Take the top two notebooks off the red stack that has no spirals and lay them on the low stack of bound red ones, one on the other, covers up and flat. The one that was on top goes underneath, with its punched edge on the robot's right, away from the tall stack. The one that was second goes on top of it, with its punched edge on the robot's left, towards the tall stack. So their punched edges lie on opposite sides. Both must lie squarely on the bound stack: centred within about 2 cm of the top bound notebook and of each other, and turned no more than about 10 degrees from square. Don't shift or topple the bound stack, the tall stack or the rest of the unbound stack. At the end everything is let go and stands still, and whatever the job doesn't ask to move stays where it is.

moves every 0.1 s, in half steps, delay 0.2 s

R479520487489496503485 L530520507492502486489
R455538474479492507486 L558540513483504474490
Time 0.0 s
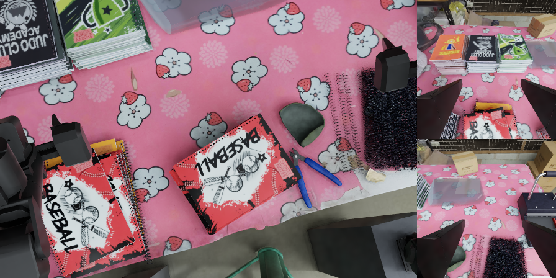C579 R582701327480564574597502524086 L430700290479564574596499528086

R434562453466488508475 L595560508471502462482
R423574436459486507480 L617574502462502456484
R427584423456486504465 L627578487455498457474
R435586418455488503486 L623578474449496463490
R450588415456490498471 L618578457448492470475
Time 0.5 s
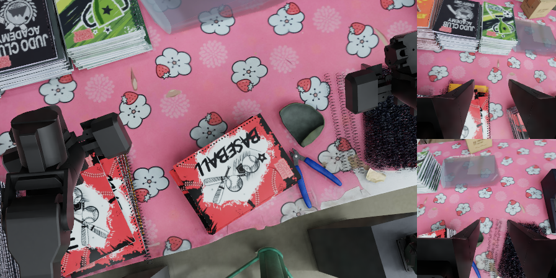C579 R567715315471580552594514531037 L454715290502584554592477531049

R457588411459490496489 L611582447446490477491
R468586416463492494483 L595582443452490486486
R476584422468494493500 L581582442455490491500
R488566442476496493500 L555566454467492496500
R492548458484496496500 L538550465477494500500
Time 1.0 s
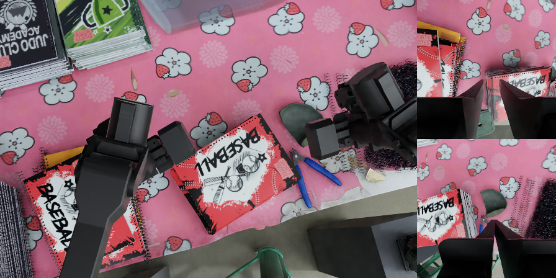C579 R557736293471594520593522531000 L480735278514598516585480548014

R497524480493500499500 L517524483489496500500
R499508493 L506508494
hold
hold
hold
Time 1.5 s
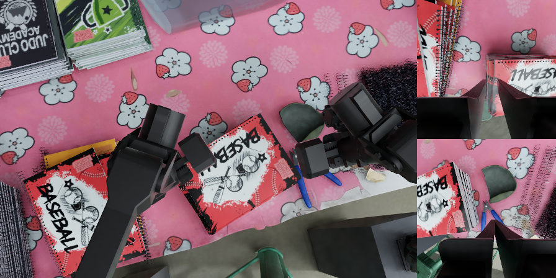C579 R556742288473595513593522530000 L484741273514599506583485553017

hold
R501510499 L511530509
R500520494 L524562519
R501532490 L520556514
R501536490 L510530507
R501536490 L514510514
R501534490 L525504523
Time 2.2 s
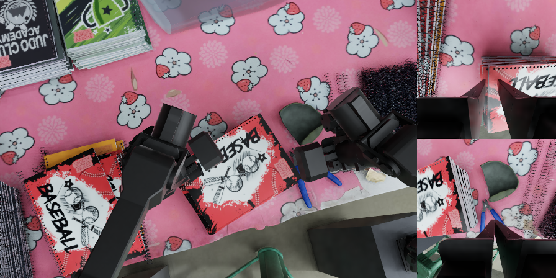C579 R556748286473595513593522530000 L488750275515599506583484553017

R501526493 L538498541
R500518494 L544498555
R500510497 L544498555
L541498550
L524500527
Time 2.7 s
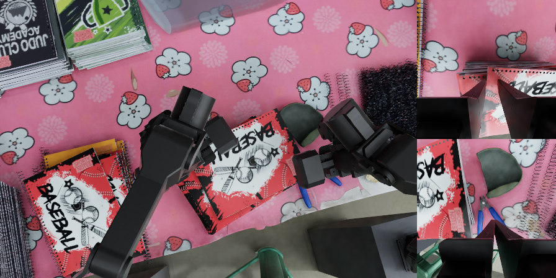C579 R556754284473595513593522530000 L497750287514599506583485553017

L507502507
hold
hold
hold
R490500496 L504500504501502499500
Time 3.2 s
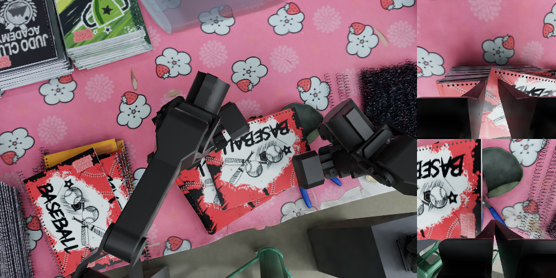C579 R556754284473595513593522530000 L499750289514599506584485553017

R480500494 L507500510504502496500
R486500486501500501500 L510500521
R497500480501500504500 L513500530
R500500466504502507500 L522496548503500497500
R497500455504502510500 L532496561504500496500
R488500450504502510500 L539496562509500489500
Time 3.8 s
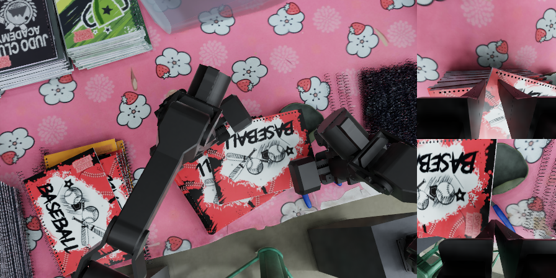C579 R555754280471595515592523530000 L502750295516598508583482553017

R482498453506502511500 L542498557509500483500
R471498453506502511500 L541498550510500482500
R463496455506504511500 L545498546510500479500
R456498459504504510500 L549498538510500485500
R452496463506502511500 L552496533510500490500
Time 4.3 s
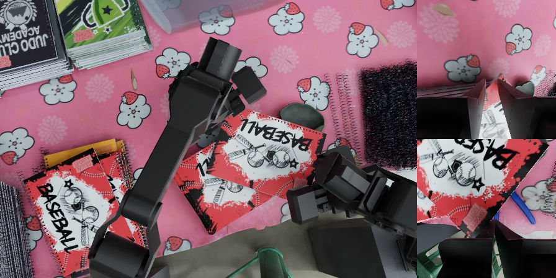C579 R549754268464591520591530530000 L511751309528595516580468551017

R449496469506502511500 L558496524510500493500
R446498474504504510500 L559496520510500493500
R446498483504504510500 L558496513510500493500
R448496487504504510500 L554496506509500494500
R460496491503502509500 L541498502507500496500
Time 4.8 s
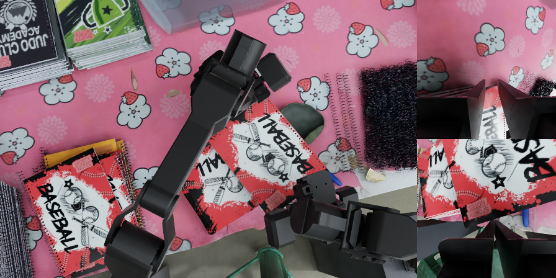C579 R536754260457587524589536529000 L525750316535591524577458548017

R470496496503502506500 L531498500
R486498500 L516500499
R494500503 L504500499
hold
hold
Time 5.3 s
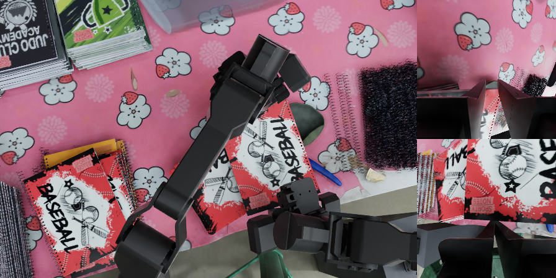C579 R530753259454585527588539529000 L532750316536589527577455546017

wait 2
R501490493 L489464508503502500500
R504480484 L477430517
R506464486500500500514 L438394514511502503500
R504454490499500501507 L401384502518502507500
R513464510497500503510 L383388487520502511500
